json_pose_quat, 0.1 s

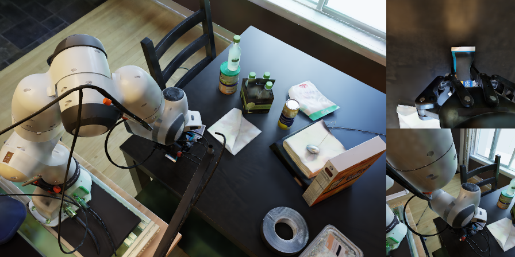R 370 -193 13, 0 0 -100, 0 100 0, 44. Camera -122 -636 1171, 44 33 -84, 60 -80 0
{"arm": {"position": [0.370, -0.193, 0.013], "rotation": [0.002, 0.002, 1.000, 0.002], "gripper": 0.044}}

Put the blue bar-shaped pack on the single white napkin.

{"arm": {"position": [0.369, -0.192, 0.036], "rotation": [0.002, 0.002, 1.000, 0.003], "gripper": 0.004}}
